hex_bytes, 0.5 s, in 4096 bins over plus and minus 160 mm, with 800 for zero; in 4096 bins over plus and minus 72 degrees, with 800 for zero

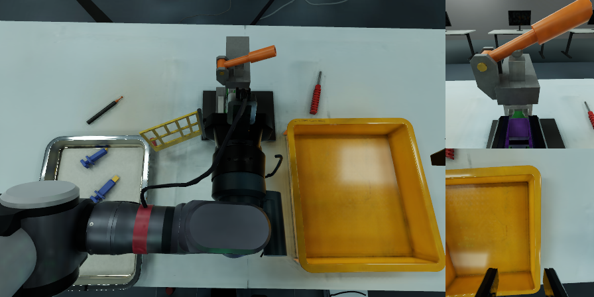R 409 408 104, 4 100 6, 100 -4 -4, 48. L 32 426 222, 1 18 98, 100 0 -1, 20. Camera 612, 1 96 29, 100 -1 0

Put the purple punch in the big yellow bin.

80080080080080080000090E8097C77FF8007FCFFF
